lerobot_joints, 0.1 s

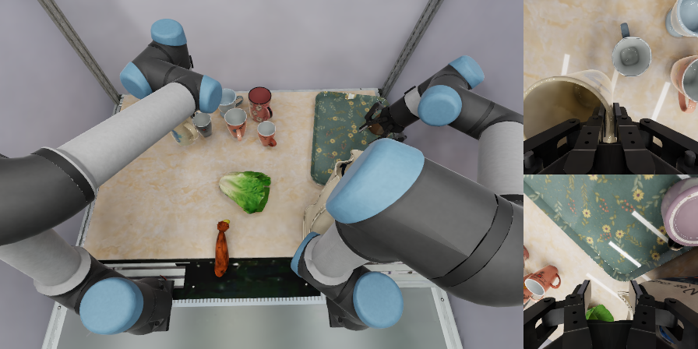R joints -218 -88 111 -97 -68 11, 462 -381 210, 3 45 -89, -79 -54 -30, 42. L joints -206 -75 97 -108 -87 -42, 566 189 205, -2 8 -100, 27 -96 -8, 8. Camera -7 -45 909, 44 0 -90, -2 -100 -1
{"right_j1.pos": -218.2, "right_j2.pos": -87.7, "right_j3.pos": 110.5, "right_j4.pos": -96.7, "right_j5.pos": -68.2, "right_j6.pos": 11.2, "right_grip.pos": 50, "left_j1.pos": -206.4, "left_j2.pos": -75.5, "left_j3.pos": 96.6, "left_j4.pos": -108.1, "left_j5.pos": -86.7, "left_j6.pos": -41.9, "left_grip.pos": 9}

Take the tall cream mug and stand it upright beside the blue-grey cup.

{"right_j1.pos": -218.5, "right_j2.pos": -88.0, "right_j3.pos": 112.4, "right_j4.pos": -100.5, "right_j5.pos": -72.6, "right_j6.pos": 15.9, "right_grip.pos": 50, "left_j1.pos": -205.0, "left_j2.pos": -74.5, "left_j3.pos": 98.2, "left_j4.pos": -110.7, "left_j5.pos": -86.6, "left_j6.pos": -40.7, "left_grip.pos": 0}
